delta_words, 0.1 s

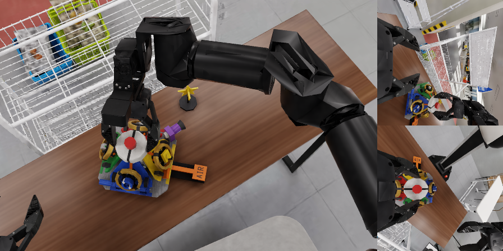R -136 884 277, -8 86 -50, -99 0 16, 75. L -375 850 162, 1 43 90, 100 0 -1, 76. Camera 1089, 0 93 36, 100 0 0

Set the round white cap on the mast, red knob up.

R right 1 down 1 away 1 tipaway 0 close 16 L right 0 close 1
